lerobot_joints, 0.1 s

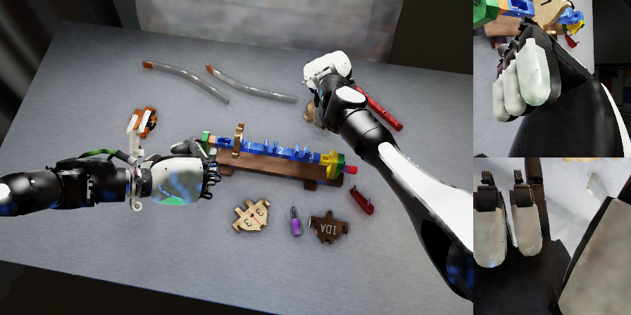R joints -23 -107 119 -66 -18 -6, 625 -118 19, -1 18 -98, -100 -7 0, 89, tips 35 133 69, 38 18 82, 24 77 -1, 40 74 -13, 55 71 -26. L joints 56 -51 62 -131 48 -94, 430 156 60, 49 -1 -87, 0 -100 1, 88, tips 13 -131 84, 17 -18 93, 15 -74 14, 32 -73 3, 49 -72 -7. Camera 152 16 750, 40 6 -92, 14 -99 0
{"right_j1.pos": -22.7, "right_j2.pos": -106.8, "right_j3.pos": 119.0, "right_j4.pos": -65.6, "right_j5.pos": -18.0, "right_j6.pos": -6.1, "right_grip.pos": 93, "right_thumb_x.pos": 35.1, "right_thumb_y.pos": 133.0, "right_thumb_z.pos": 69.0, "right_index_x.pos": 38.0, "right_index_y.pos": 17.9, "right_index_z.pos": 82.2, "right_middle_x.pos": 23.9, "right_middle_y.pos": 77.0, "right_middle_z.pos": -0.6, "right_ring_x.pos": 39.7, "right_ring_y.pos": 74.1, "right_ring_z.pos": -13.3, "right_little_x.pos": 54.9, "right_little_y.pos": 71.3, "right_little_z.pos": -26.0, "left_j1.pos": 55.6, "left_j2.pos": -51.2, "left_j3.pos": 62.2, "left_j4.pos": -131.5, "left_j5.pos": 47.9, "left_j6.pos": -93.5, "left_grip.pos": 94, "left_thumb_x.pos": 13.4, "left_thumb_y.pos": -130.9, "left_thumb_z.pos": 83.9, "left_index_x.pos": 17.4, "left_index_y.pos": -18.4, "left_index_z.pos": 93.4, "left_middle_x.pos": 15.5, "left_middle_y.pos": -73.6, "left_middle_z.pos": 13.5, "left_ring_x.pos": 32.0, "left_ring_y.pos": -73.4, "left_ring_z.pos": 2.7, "left_little_x.pos": 49.1, "left_little_y.pos": -72.4, "left_little_z.pos": -6.8}

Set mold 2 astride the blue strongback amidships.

{"right_j1.pos": -23.3, "right_j2.pos": -107.5, "right_j3.pos": 120.2, "right_j4.pos": -66.2, "right_j5.pos": -17.4, "right_j6.pos": -5.4, "right_grip.pos": 91, "right_thumb_x.pos": 35.2, "right_thumb_y.pos": 132.5, "right_thumb_z.pos": 69.1, "right_index_x.pos": 38.0, "right_index_y.pos": 18.0, "right_index_z.pos": 82.2, "right_middle_x.pos": 23.9, "right_middle_y.pos": 77.0, "right_middle_z.pos": -0.6, "right_ring_x.pos": 39.6, "right_ring_y.pos": 74.1, "right_ring_z.pos": -13.4, "right_little_x.pos": 54.8, "right_little_y.pos": 71.2, "right_little_z.pos": -26.0, "left_j1.pos": 55.6, "left_j2.pos": -51.2, "left_j3.pos": 62.2, "left_j4.pos": -131.5, "left_j5.pos": 47.9, "left_j6.pos": -93.5, "left_grip.pos": 100, "left_thumb_x.pos": 13.6, "left_thumb_y.pos": -130.4, "left_thumb_z.pos": 84.0, "left_index_x.pos": 17.5, "left_index_y.pos": -18.9, "left_index_z.pos": 93.4, "left_middle_x.pos": 15.5, "left_middle_y.pos": -73.6, "left_middle_z.pos": 13.5, "left_ring_x.pos": 32.0, "left_ring_y.pos": -73.4, "left_ring_z.pos": 2.8, "left_little_x.pos": 49.1, "left_little_y.pos": -72.4, "left_little_z.pos": -6.8}
